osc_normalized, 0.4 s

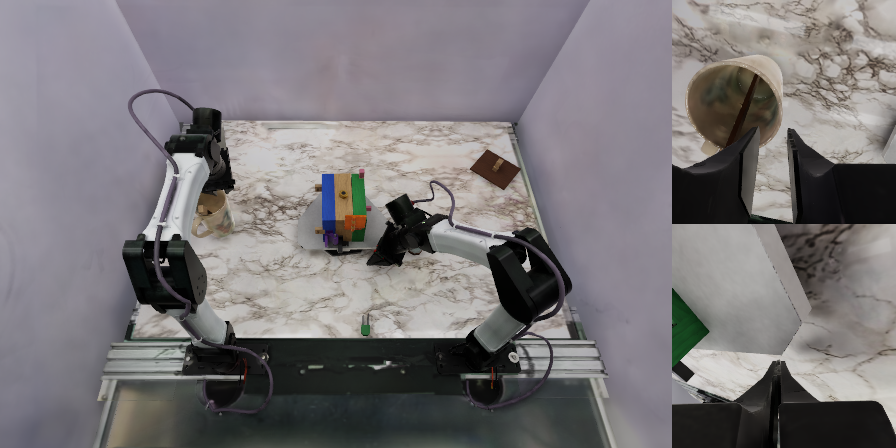R 251 -60 29, 21 43 -88, -40 -78 -48, 0. L 378 327 183, 44 16 -88, 22 -97 -6, 22. Camera -162 46 951, 50 -1 -87, -1 -100 1

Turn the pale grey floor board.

[-0.004, 0.004, -0.004, -0.004, 0.005, -0.001, 1.00, 0.000, 0.000, 0.000, 0.000, 0.000, 0.000, 0.47]
